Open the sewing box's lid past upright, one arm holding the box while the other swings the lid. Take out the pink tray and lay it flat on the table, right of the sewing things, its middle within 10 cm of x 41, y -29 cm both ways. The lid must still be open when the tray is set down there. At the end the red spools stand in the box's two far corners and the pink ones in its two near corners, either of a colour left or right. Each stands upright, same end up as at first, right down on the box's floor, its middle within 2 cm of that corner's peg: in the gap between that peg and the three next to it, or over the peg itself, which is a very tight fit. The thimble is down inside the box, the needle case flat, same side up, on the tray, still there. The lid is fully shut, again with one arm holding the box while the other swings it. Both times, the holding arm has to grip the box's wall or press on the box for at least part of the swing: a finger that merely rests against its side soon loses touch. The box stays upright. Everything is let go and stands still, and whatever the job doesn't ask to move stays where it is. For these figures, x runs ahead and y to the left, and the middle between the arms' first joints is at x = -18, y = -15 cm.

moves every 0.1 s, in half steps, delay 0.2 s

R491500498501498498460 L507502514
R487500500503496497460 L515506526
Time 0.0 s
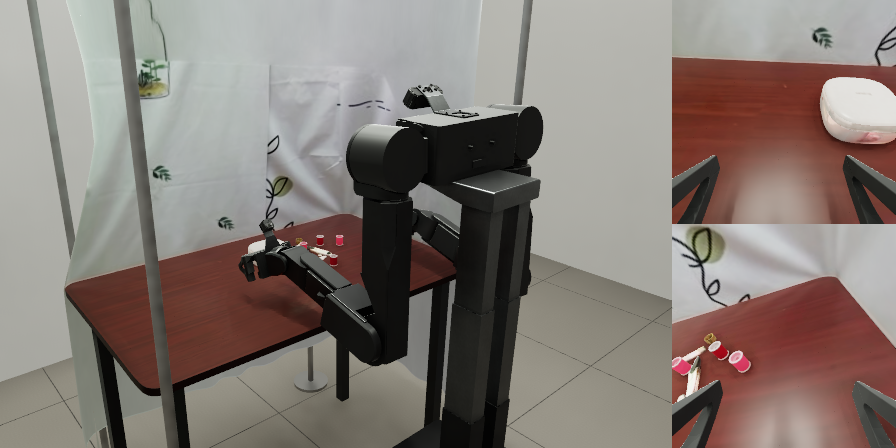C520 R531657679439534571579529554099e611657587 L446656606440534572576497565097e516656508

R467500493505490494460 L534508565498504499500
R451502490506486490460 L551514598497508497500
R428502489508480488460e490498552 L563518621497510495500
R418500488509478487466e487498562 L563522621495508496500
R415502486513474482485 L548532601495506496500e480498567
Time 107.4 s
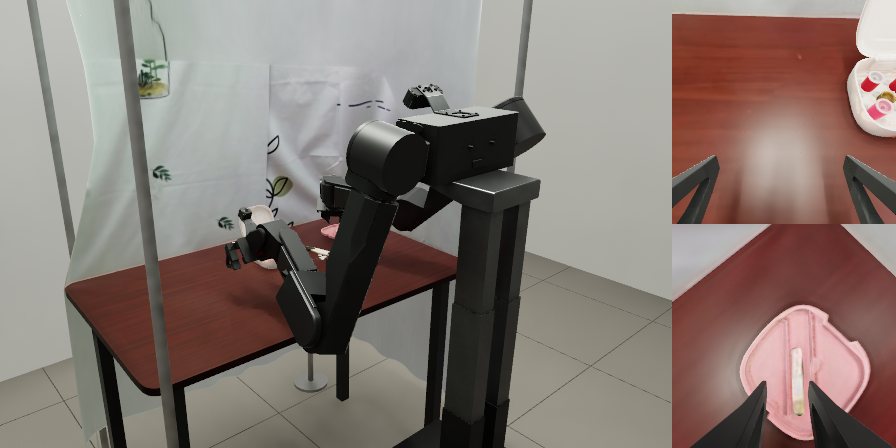C520 R498664705503585553600500494031e556627641 L438655606451564559576500564098e487649508

R488486529510484495500e499496504
R483484533511482496500e497494503
R479482534511478496500e496492505
R477488533512474495500e497494503
R476492535512472495500e497494503
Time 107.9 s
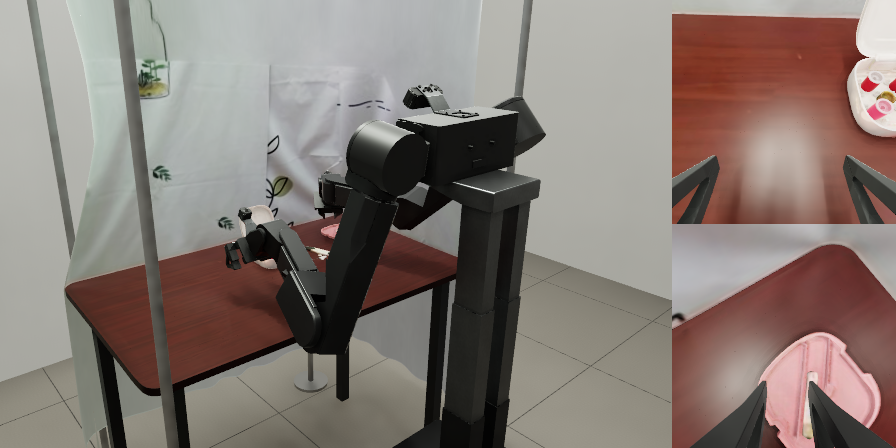C520 R492661710495580560599497511031e556626641 L438655606451564559576500564098e487649508

R474492533511472493500e498492506
R469490531512468495500e496490507
R461488527512464495500e496492507
R460494519511464496500e498492506
R458498512508462499500e498492506
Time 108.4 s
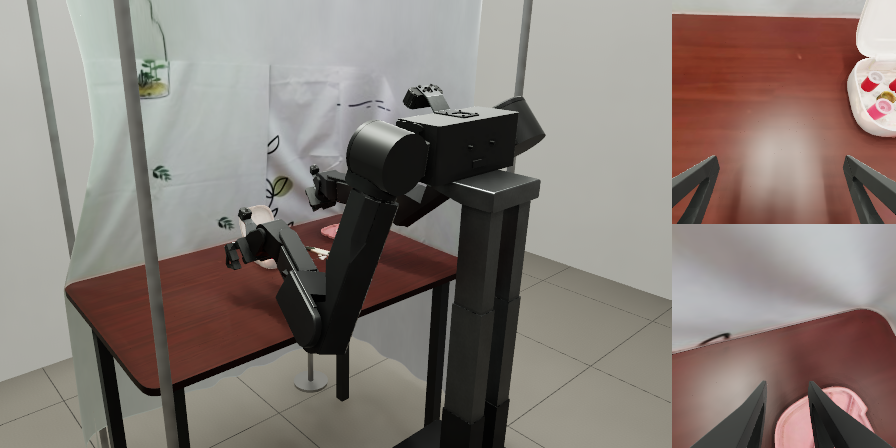C520 R484657717480573566593492537031e556625642 L438655606451564559576500564098e487649508

R455498504508458499500e496494505
R457500498506458500500e496492505
R457502489504458501500e496490507
R457502479503458503500e496490507
R462508470502456501500e496492505
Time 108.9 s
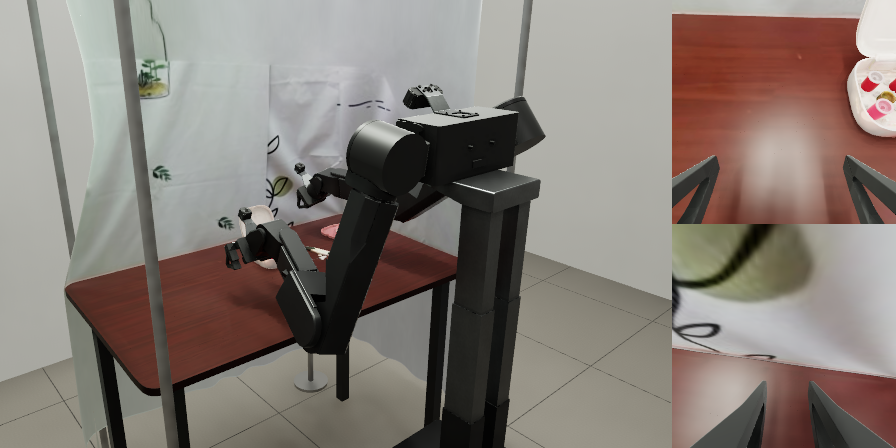C520 R469653717452565559568485572031e555624643 L438655606451564559576500564098e487649508

R464508465500456503500e496492505
R468508457495458506500e496492505
R470506451495460506500e496492505
R479506448493462505500e496492505
R483506443492462504500e496492505
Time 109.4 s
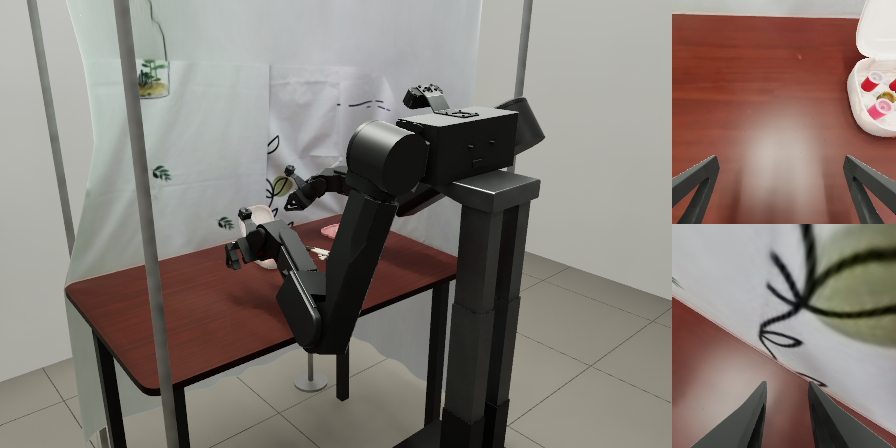C520 R458652707429561535534486593031e555622645 L438655606451564559576500564098e487649508

R488504446490464505500e496492505
R493500447489466507500e496492505
R499500449489470507500e497494503
R502502452490472505500e497496503
R505502457490476505500e497496503
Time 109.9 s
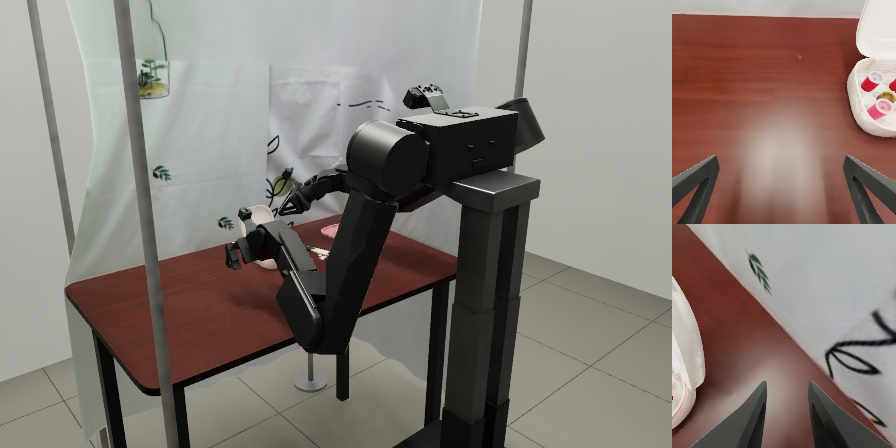C520 R454652693419558507503492600031e554621645 L438655606451564559576500564098e487649508

R504498464489480504500e497494503
R505498473492486504500e497494503
R501498480493490502500e497496503
R502502486494494500500e499498502
R502506494e499498502
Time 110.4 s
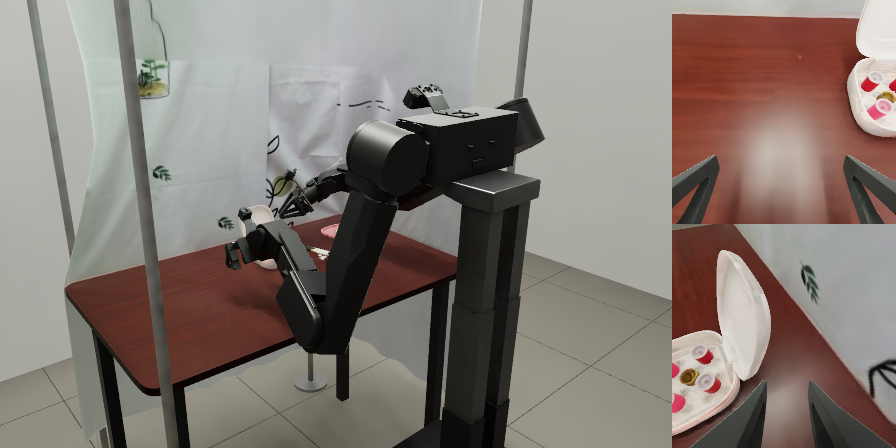C520 R455650682417554486482498598031e554620646 L438655606451564559576500564098e487649508

R501504496
R500504497
R500504497
R500504497
R500502497
hold
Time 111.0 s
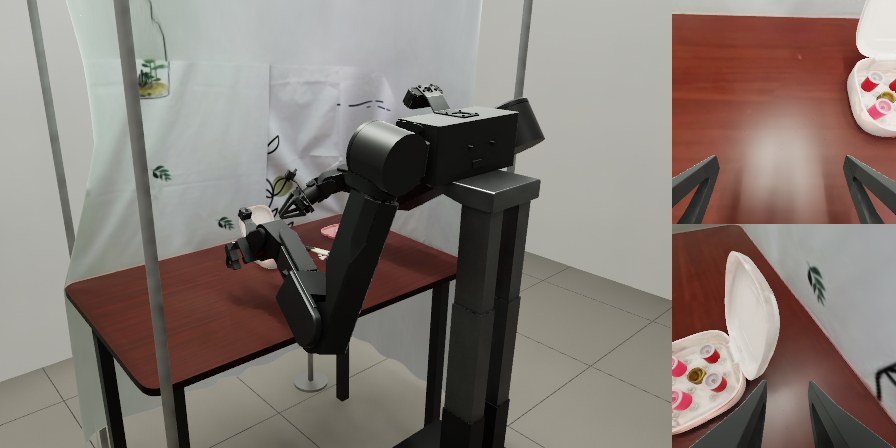C520 R455651681417554484480499598031e554620646 L438655606451564559576500564098e487649508

hold
hold
L505502512
L512504523502502501500
L525504558506502505500
